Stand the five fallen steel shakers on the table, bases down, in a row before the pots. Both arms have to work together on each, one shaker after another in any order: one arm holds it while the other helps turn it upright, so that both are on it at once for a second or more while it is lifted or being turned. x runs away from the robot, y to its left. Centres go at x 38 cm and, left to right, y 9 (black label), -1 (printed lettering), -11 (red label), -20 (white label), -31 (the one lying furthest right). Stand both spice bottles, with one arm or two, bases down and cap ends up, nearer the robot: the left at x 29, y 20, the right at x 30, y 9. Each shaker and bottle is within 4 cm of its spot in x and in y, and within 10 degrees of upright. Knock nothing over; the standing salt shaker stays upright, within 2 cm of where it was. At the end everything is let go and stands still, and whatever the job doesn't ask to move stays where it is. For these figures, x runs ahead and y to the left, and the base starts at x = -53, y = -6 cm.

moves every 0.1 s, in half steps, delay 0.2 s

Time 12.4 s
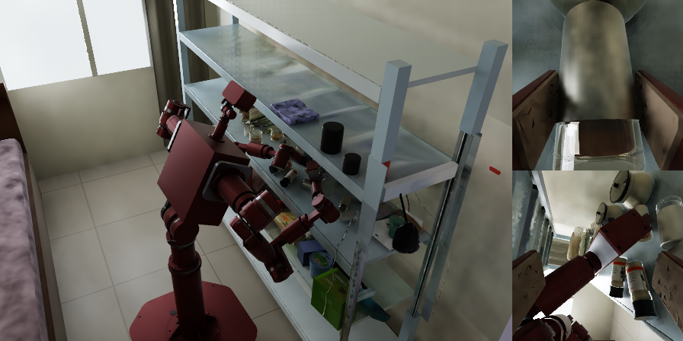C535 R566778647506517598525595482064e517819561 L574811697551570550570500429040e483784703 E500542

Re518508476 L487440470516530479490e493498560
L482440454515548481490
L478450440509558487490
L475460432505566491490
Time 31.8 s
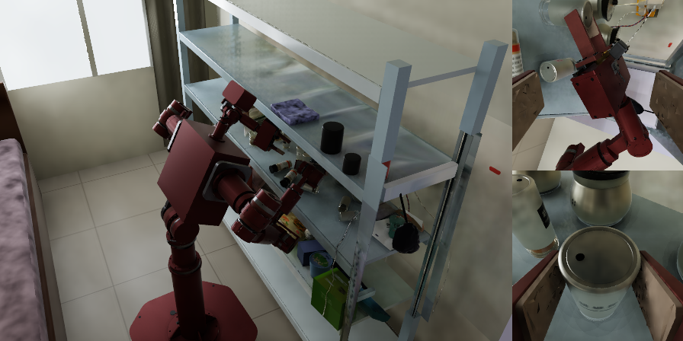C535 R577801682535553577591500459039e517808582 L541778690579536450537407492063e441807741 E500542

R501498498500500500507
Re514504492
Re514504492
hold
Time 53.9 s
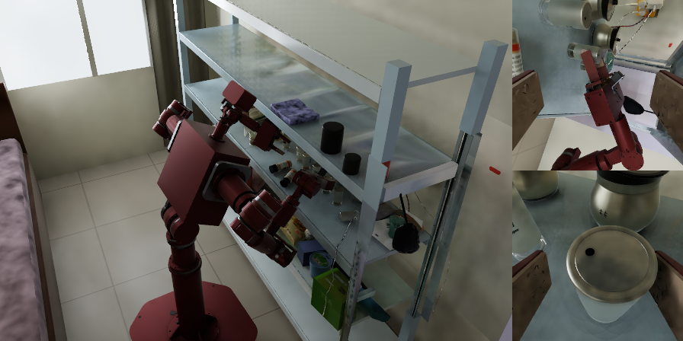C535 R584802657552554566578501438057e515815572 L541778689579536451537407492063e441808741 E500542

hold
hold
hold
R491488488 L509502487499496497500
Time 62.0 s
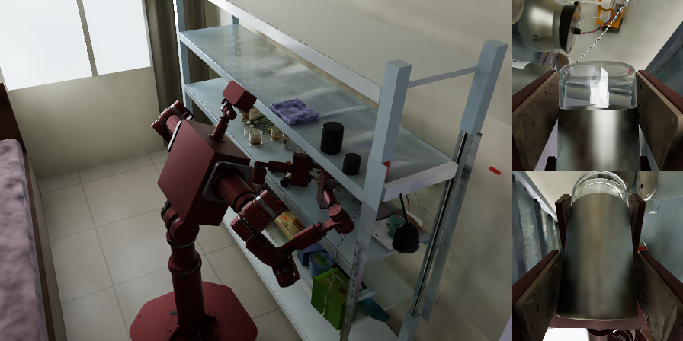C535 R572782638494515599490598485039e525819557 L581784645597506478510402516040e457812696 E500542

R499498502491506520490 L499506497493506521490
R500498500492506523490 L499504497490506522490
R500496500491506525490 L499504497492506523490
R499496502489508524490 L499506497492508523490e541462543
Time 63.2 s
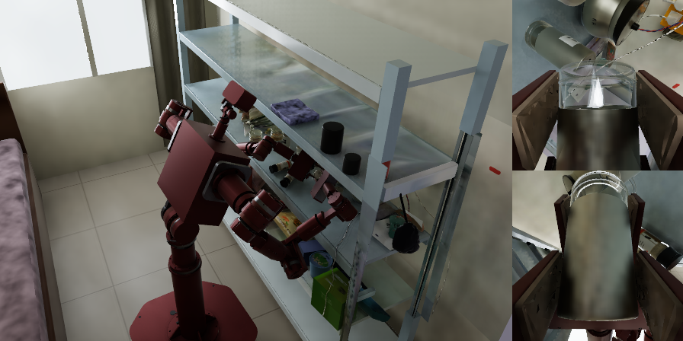C535 R572780639496530595445579472039e532814562 L580787644583543463554421528040e474796710 E500542

L500500500499502502507
hold
hold
hold
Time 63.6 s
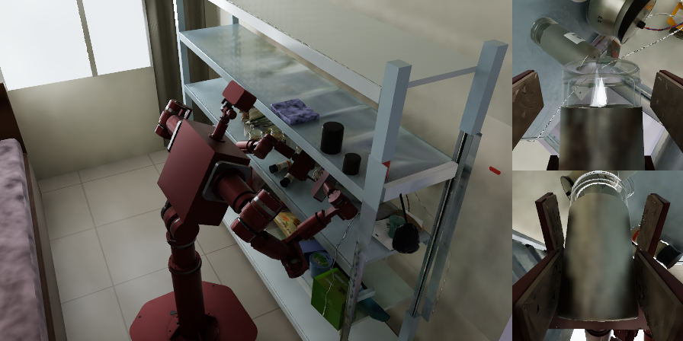C535 R572780639495531595445579471039e533814563 L580787643581544462555421528063e475794711 E500542

hold
hold
L488494505
L475488512
R509500491500512509490 L453478527504500497500
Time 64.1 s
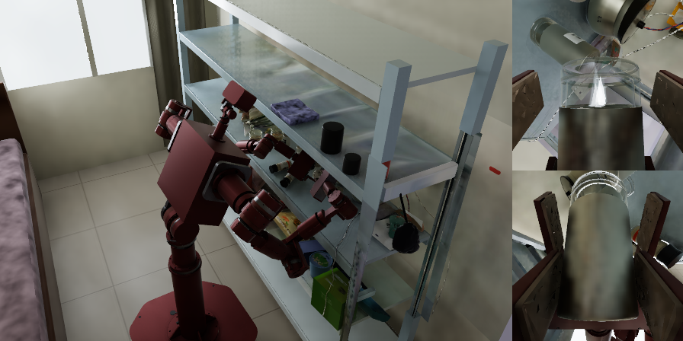C535 R572780639495531595445578471039e532814563 L579787644581544462555421528063e474795713 E500542

R519500483499524518490 L434470541507502495500
R537500466498546533490 L432474554515508490500
R551498453497564546490 L434480562519512485500
R557496449500570550490e484504505 L454488550516508488500
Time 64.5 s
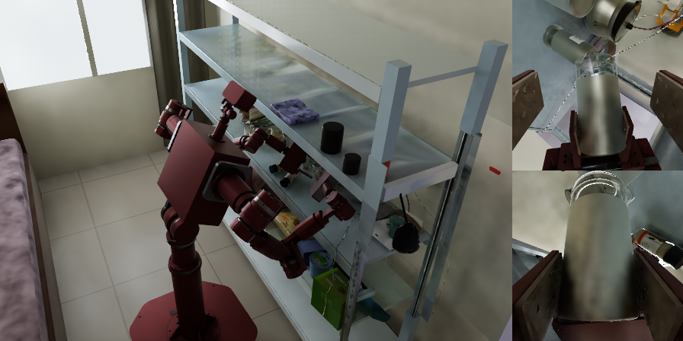C535 R576780635509533594429569483039e530815563 L567781651582542462552417520063e471796720 E500542

R559496450504572550490e493498510 L472494535513506493500
R566496454509574546490 L487498516506504497500
R570496459514574546490 L497500505e493508496
R562496454517572544490e495484529 Le497510489
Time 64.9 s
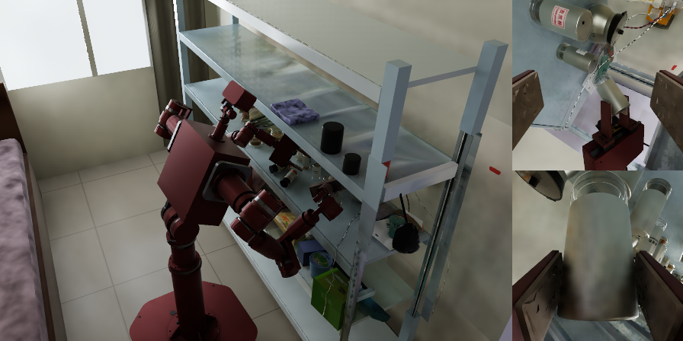C535 R590780625544541580412535531039e527814567 L560779660583541462548413511063e466797729 E500542

R552498451521572541490e499484527
R534516455511558534490
R514532462504540530490
R504556477493520526490
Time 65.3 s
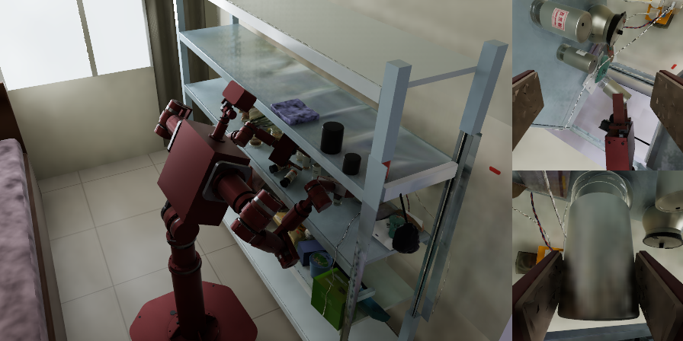C535 R601781615566550556433504574039e525811574 L560779659583540461547413510063e465798729 E500542

R499572493485506524490
R499574497484502521490
R498572499485500519490
R498558499491500513490
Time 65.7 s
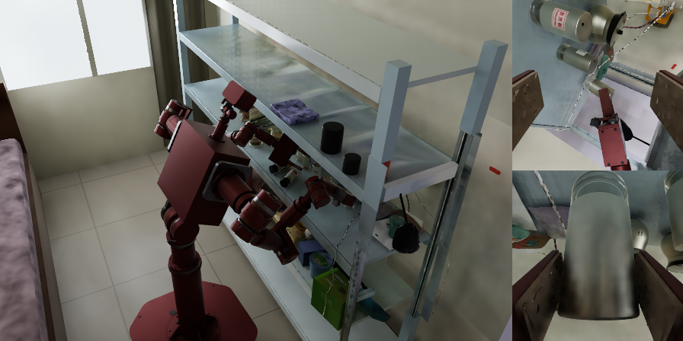C535 R601794612561565546440499580039e523810576 L560779659583540461547413510063e465798729 E500542

R500540500496500507490
R501524498 Le499508490
R499514497 Le497508489
R498508499
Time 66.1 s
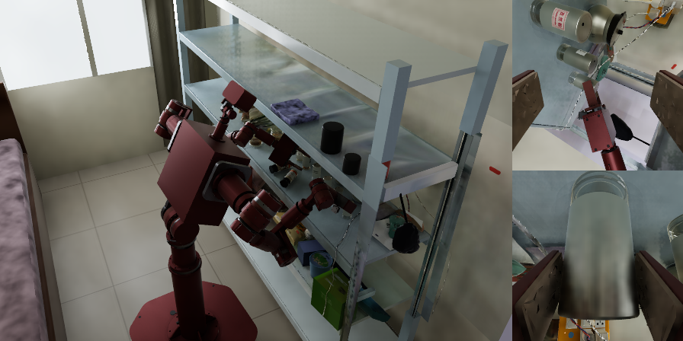C535 R601803612556570543440499580039e522811574 L560779660583540462547412510063e465798728 E500542

R500504500
hold
hold
R498504499
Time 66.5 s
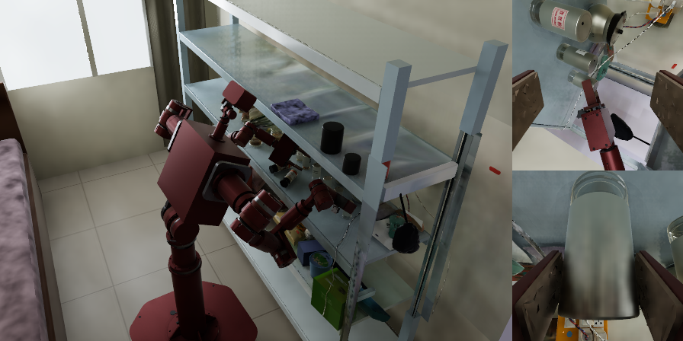C535 R601803612557570543440500580039e521812574 L560779659583540461547413510063e465798727 E500542

hold
R498502499499500502519
R496502498499500502519
R498500499500500500507
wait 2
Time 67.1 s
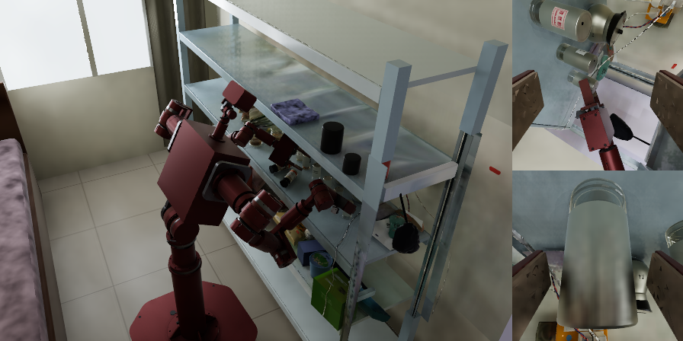C535 R600804612556571543440499580057e520812574 L560779659583540461547413510063e465799727 E500542

hold
R490492493502500496500 L493506510511498497500
R481484485504500493500 L486510517522498494500
R482466483509498484500 L472518535543498492500
R487450486512498477500 L461522551561496488500
R515440492508494473500 L455524562571496491500e498490517
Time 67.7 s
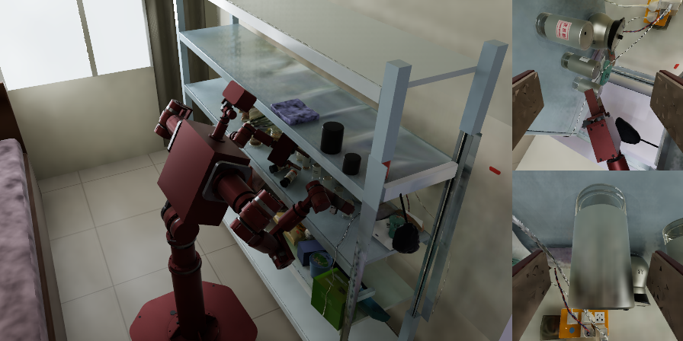C535 R597799610560566546439500579057e519813572 L556781663585543470544410495063e465798729 E500542

R540430497502488467500 L450528566576496494500e501492510
R540450481490484472500 L447530564577496501500
R531474464479482480500 L444530570580498507500
R518494467481486489500 L447526569578500515500
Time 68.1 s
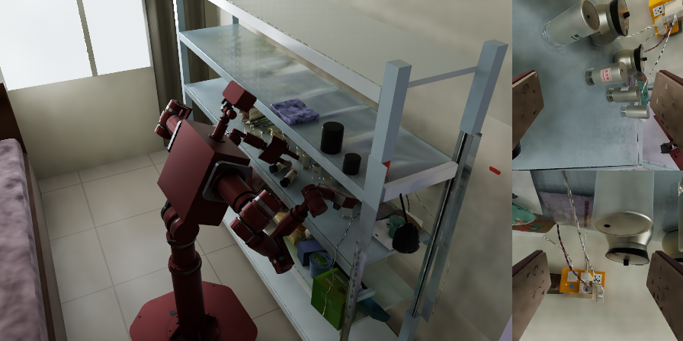C535 R603787607568552552434513574057e523815568 L546788677587549498541425447063e465796731 E500542

R509506471483490498500e548502462 L444530570577500522500
R502508483489496499500e530502471 L444532561568502526500e480550448
R503502495 L448530558562502529500e488528471
L464520542543502521500
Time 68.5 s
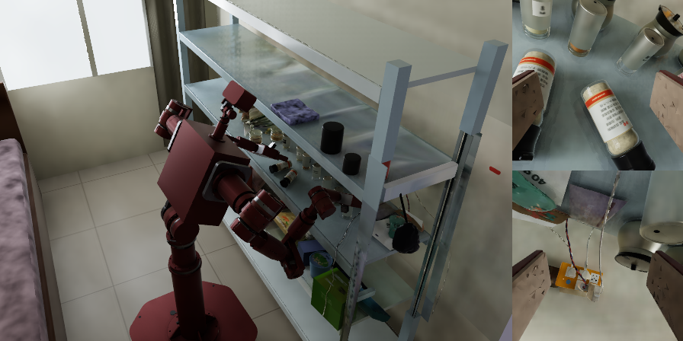C535 R606787600567554550430525567057e532815562 L534793692580553528546475415063e465798728 E500542

L476514528526500514500
L489506512512500507500
Le496506495
hold
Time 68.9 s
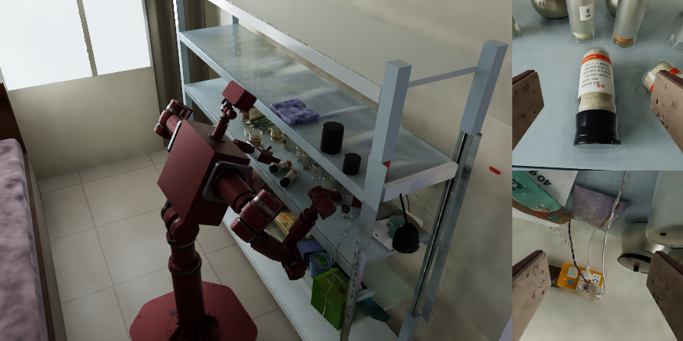C535 R606787601567554550430526567057e533815561 L528797698573555540548500412063e464800725 E500542

hold
hold
hold
L508516502497500505500
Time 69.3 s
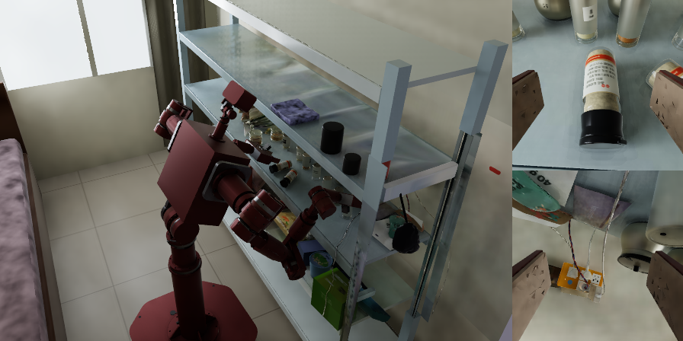C535 R606787601567554550430526567057e533815561 L528797699574555540547501412063e464801725 E500542

L514532503494500511500
L521548507491500516500
L525558509489500521500e482524488
L522550510490500518500e482524483
L516538504493500512500
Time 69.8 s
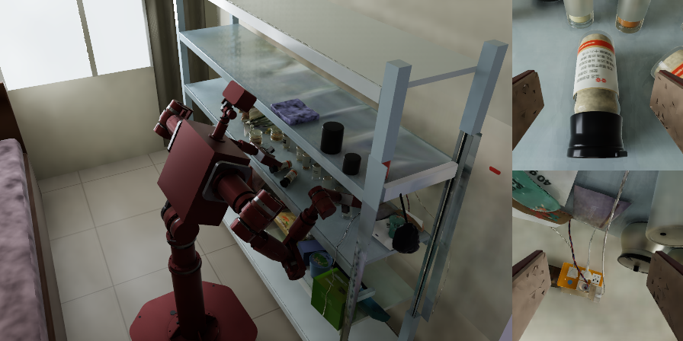C535 R606787601567554550430526567057e533815561 L533805700567565537547501412063e462802725 E500542

L511524506496500507500
L509518505497500505500
L504512502498500504465
L500504500499500502465e493510487
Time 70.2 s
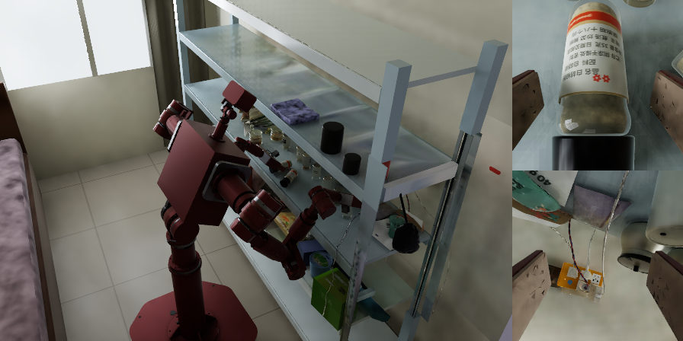C535 R606787601567554550430526567057e533815561 L535811701563570534547500412063e460805724 E500542

L500502500500500500488e493510487
L498502499500500500489
L500502500500500500489
L500502500500500500489
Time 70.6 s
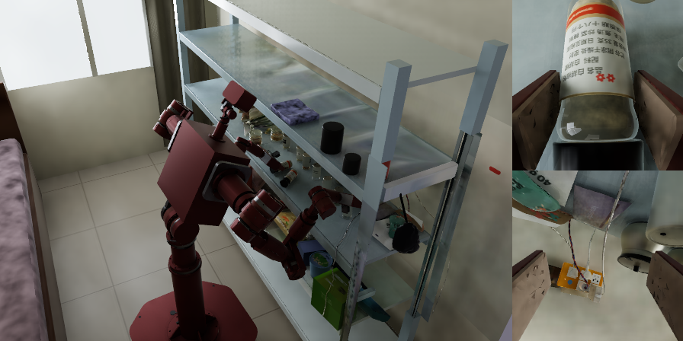C535 R606787601567554550430526567057e533815561 L536812701563570534547500412039e459805723 E500542

L498490499
L498480499503502499490
L496452498517512498490
L494426499529522497490
L495434497527522496490e526478498
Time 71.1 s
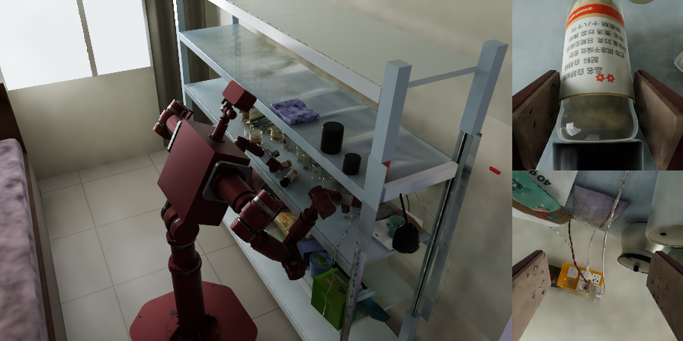C535 R606787601567554550430526567057e533815561 L535808701564569535544505410039e461804723 E500542

L495450497523516496490e515488494
L496476498513508498490
L500494500
hold
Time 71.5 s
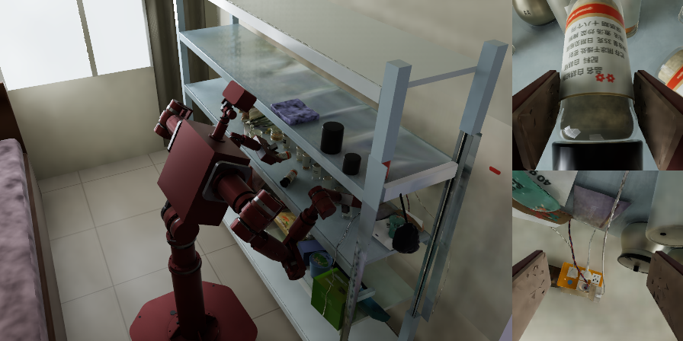C535 R606787601567554550430526567057e533815561 L534797700569562537533519407039e466800723 E500542

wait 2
L502496505511508506490
L502492508521518511490
L501486514539534521490
L502478522557548529490e514462542
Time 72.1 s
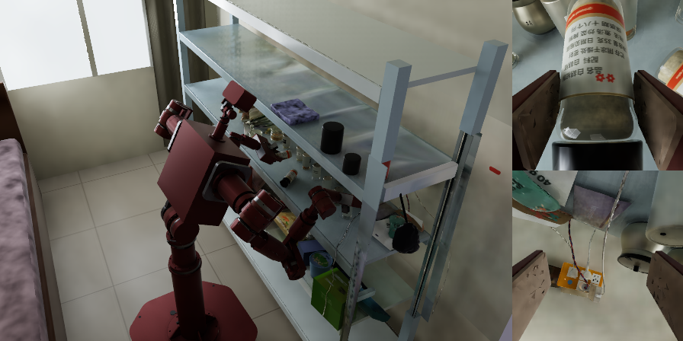C535 R606787601567554550430526567057e533815561 L534796701569562537525528407039e467797726 E500542

L504476527563554530490e509458546
L504482525564554533490
L505488528568556535490
L505490528568558535490
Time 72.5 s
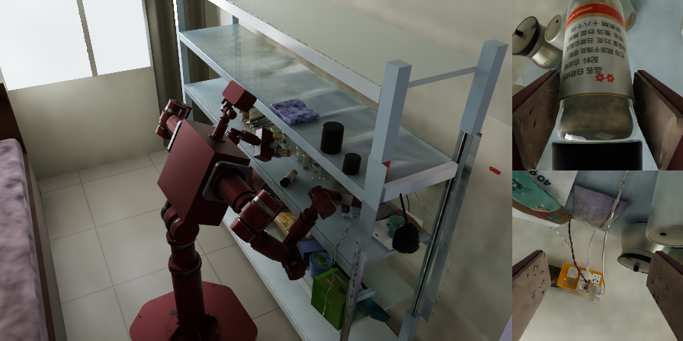C535 R606787601567554550430526567057e533815561 L534792706570561538479568430039e469788735 E500542

L504492530568556535490e492454548
L504494530569556536490e490470535
L504498527567556536490
L504498527567556536490
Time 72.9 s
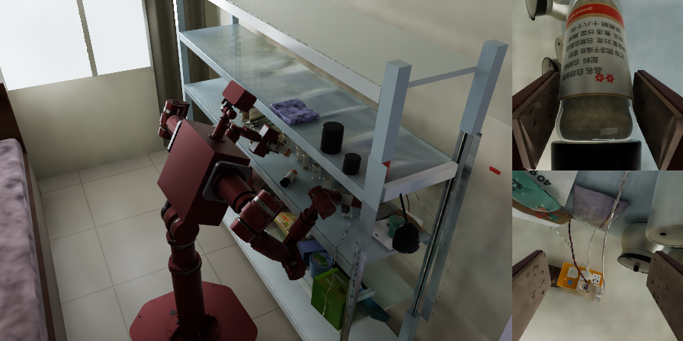C535 R606787601567554550430526567057e533815561 L535791711570560539438578490039e468777746 E500542

L504504527564556537490
L504510525563556539490
L504514525563558539490
L504516527560556540490e480468532
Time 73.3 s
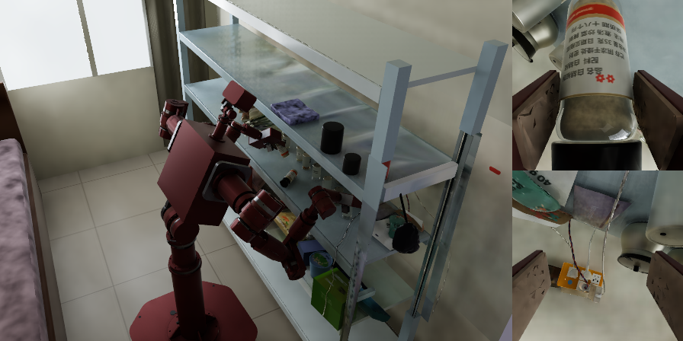C535 R606787601567554550430526567057e533815561 L536792717569561538430545555039e465772753 E500542

L502528522543546537490
L502536517529534534490
L501536510513518523490
L500534504500506512490e490528497
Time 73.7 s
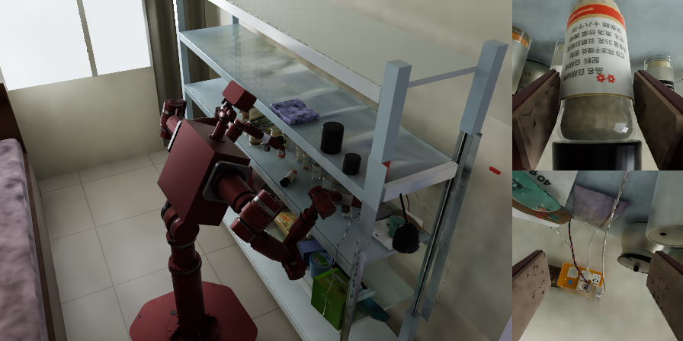C535 R606787601567554550430526567057e533815561 L537797721564568536450502586039e462768758 E500542

L499524502e491538491
L497516501
L498508499
hold
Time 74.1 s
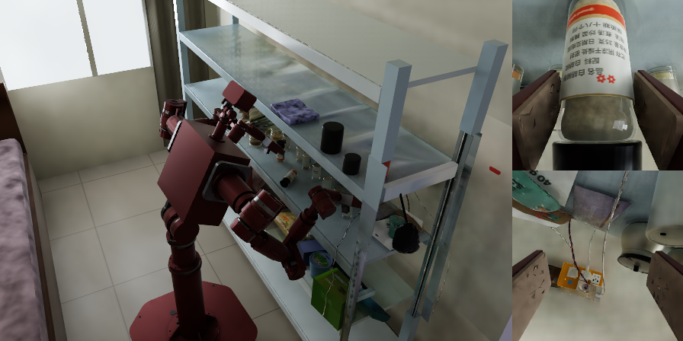C535 R606787601567554550430526567057e533815561 L537802722562571534452500588039e460769758 E500542

hold
hold
L500500500500500500520
L498498499500500500520
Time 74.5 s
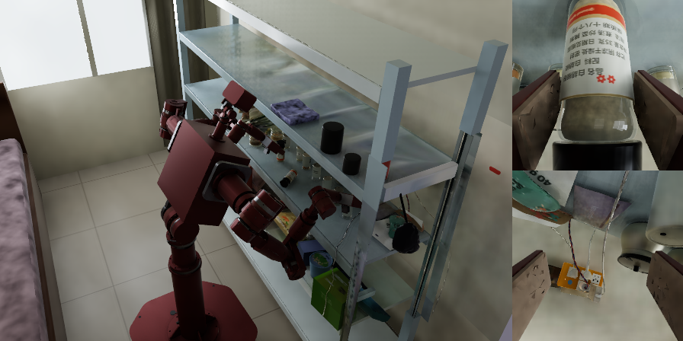C535 R606787601567554550430526567057e533815561 L537802722562570534452500588039e460770758 E500542

L498500499500500500507
Le500510496
Le500510496
hold
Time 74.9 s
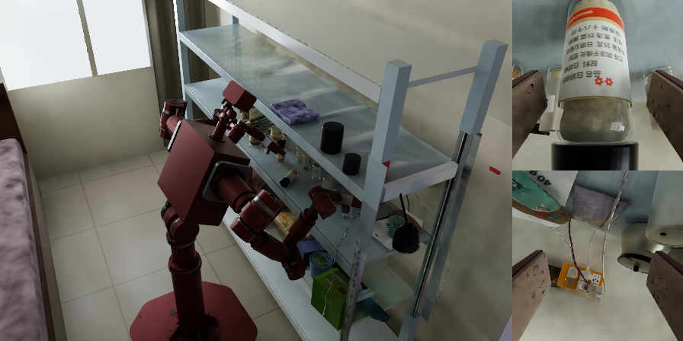C535 R606787601567554550430526567057e533815561 L536802722562571534452499588059e460770758 E500542

hold
hold
R514500496496504495500 L486490492503500495500
R525500491490508493500 L474480486505500491500
R545500484481516485500 L469474469497490480500
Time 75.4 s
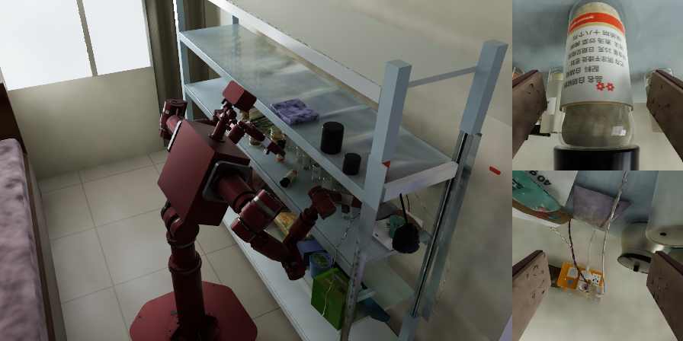C535 R607787601569554549431527567057e533815560 L535801721563569535452500588059e460777753 E500542

R563500480476522478500 L465470456488480471500e478722322
R552500483482518483500 L476490453461464467506e480658336
R536500488486512488500 L491506450439452465506
R516500495492506493500e486500513 L502504454436450463500
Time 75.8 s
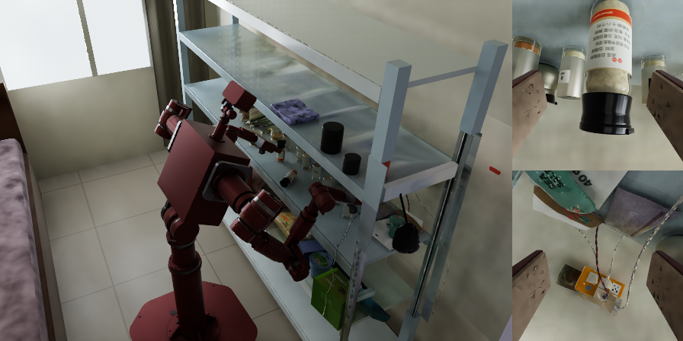C535 R617787597580551532444544570057e534815559 L530796713570560538441520578063e458800733 E500542

Re482500520 L503506454433448464500
L502506454431448465500
L505504453431448465500
L507504454431448465500
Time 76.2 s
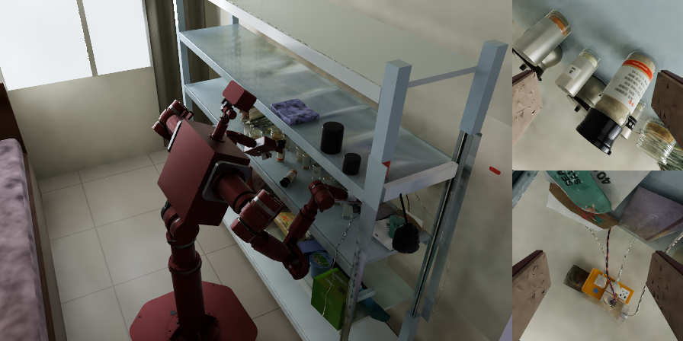C535 R619787597582549528447548570057e533815560 L531796703573558536432567529065e456811711 E500542

L508506452431450465500
L508506452430450466500
Re489498512 L507506454431450467500e484504441
Re488498514 L509506455430450466500e486502454
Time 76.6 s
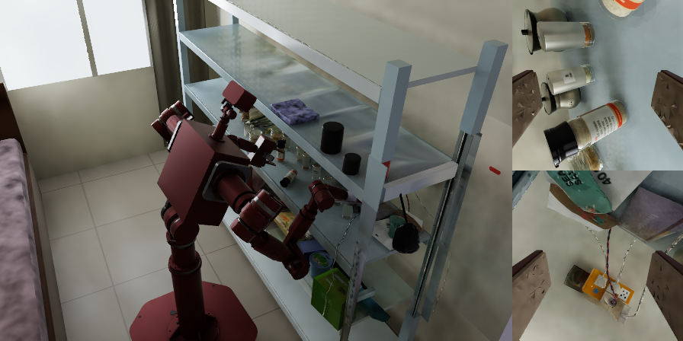C535 R619787597582549528447549570057e533815560 L533796693575557535455582464065e451816692 E500542

L510504457431452467500
L509504455429452468500
L507506454428452470500e509494496
L508504456432454470500e517494511
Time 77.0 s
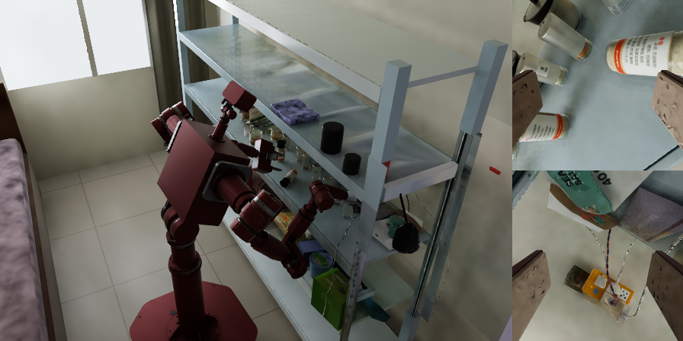C535 R619787597582549528447549570057e532815561 L535796683576556533498552415065e448816681 E500542

L510502460436456472500
L506502472454470480500
L503502481473482487500
L502504492487490495500e509498512
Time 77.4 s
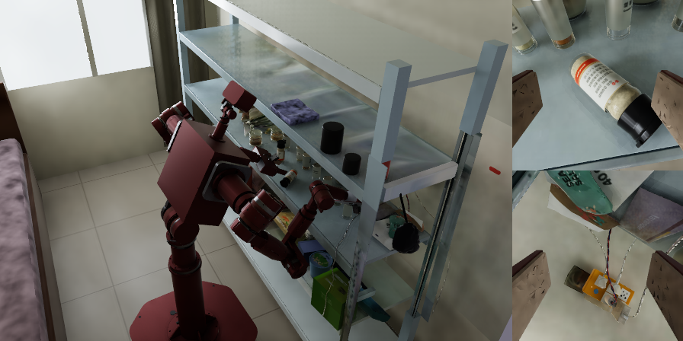C535 R619787597582549528447549570058e532815561 L537796676578554531533507406065e450815681 E500542

Le509498512
hold
hold
hold
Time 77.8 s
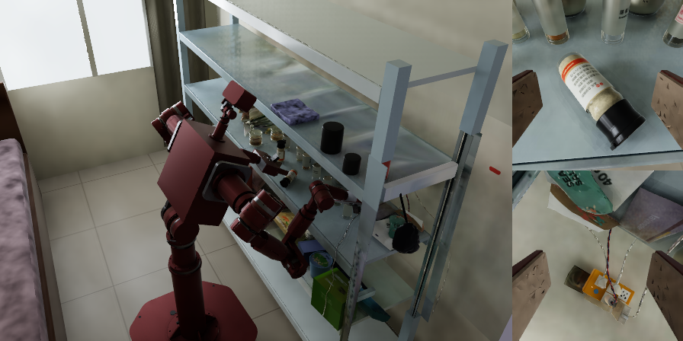C535 R619787597582549528447549570058e531815562 L537797674578554531537500407065e452814682 E500542

L505514503497484505500
L512528502494466511500
L523540504492450514500e625414559
L530550507490438518500
L525540516492458514500
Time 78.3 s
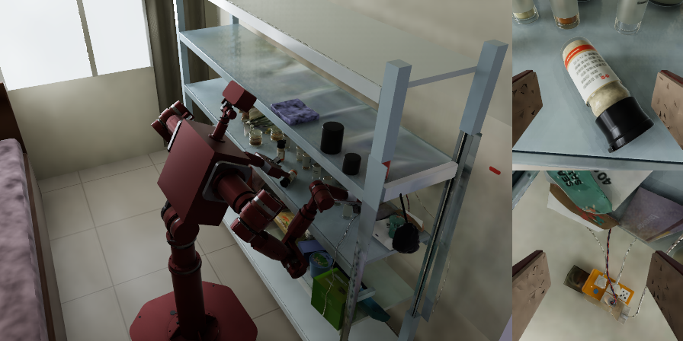C535 R619787597582549528447549570058e531815562 L539804674565562544558498419065e462807686 E500542

L518532517495482513500
L512528511493494508500e512486516
L509520509495500504500
L503512506498500504463
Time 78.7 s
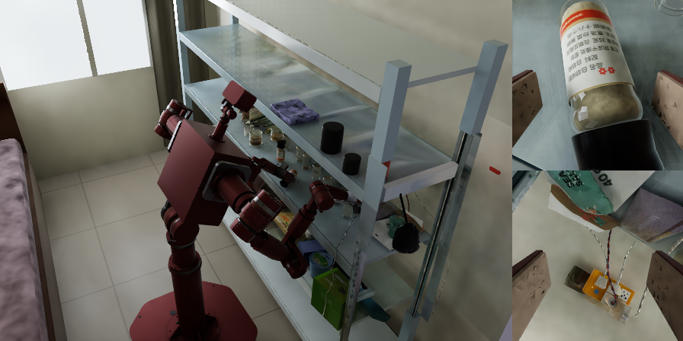C535 R619787597582549528447549570058e531815561 L543811676549570553573500432065e477794693 E500542

L501506503499498502463
L500502500500500500484e508490511
L500500500500500500488e509490512
L499500502500500500488
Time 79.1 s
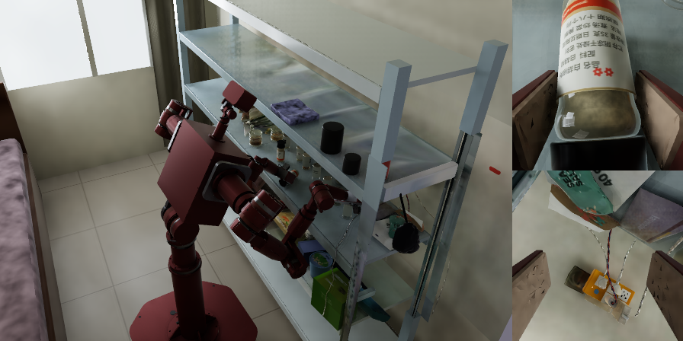C535 R619787597582549528447549570058e531815561 L544813677548571552573500432040e478793695 E500542

L499502502500500500488
hold
hold
hold
